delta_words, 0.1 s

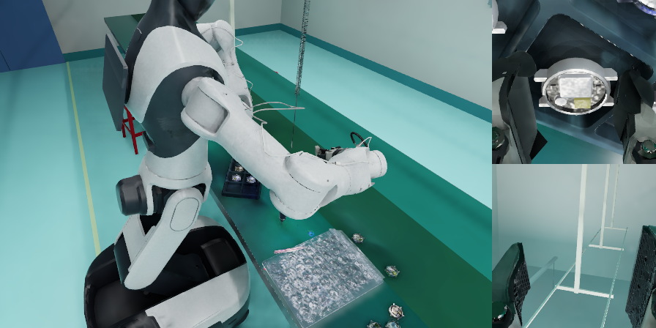R 280 633 861, -19 45 87, -97 7 -25, 55. L -26 860 1127, 0 100 -1, 47 -1 -88, 40. Camera 886, 0 62 78, 100 0 0

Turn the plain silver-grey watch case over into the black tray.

R right 0 tipaway 0 open 1 L left 1 down 6 tipaway 0 close 8
